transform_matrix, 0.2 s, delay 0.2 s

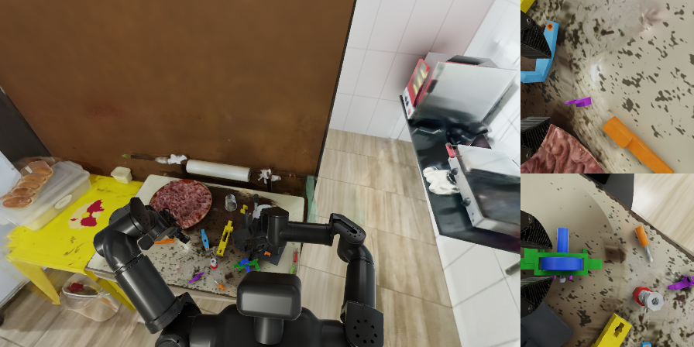R 383 76 109, -13 26 -96, 90 43 -1, 30. L 476 409 103, 29 -16 -94, 69 71 9, 64. Camera -121 26 1207, 68 1 -73, 4 -100 2
right matrix: -0.412 0.902 -0.132 0.383 0.863 0.433 0.262 0.076 0.293 -0.005 -0.956 0.109; gripper: 0.030
left matrix: -0.659 0.694 0.288 0.476 0.682 0.714 -0.160 0.409 -0.317 0.091 -0.944 0.103; gripper: 0.064

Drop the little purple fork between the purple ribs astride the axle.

right matrix: -0.411 0.902 -0.131 0.383 0.863 0.432 0.262 0.076 0.293 -0.005 -0.956 0.109; gripper: 0.031
left matrix: -0.692 0.674 0.258 0.480 0.657 0.736 -0.161 0.418 -0.299 0.058 -0.953 0.098
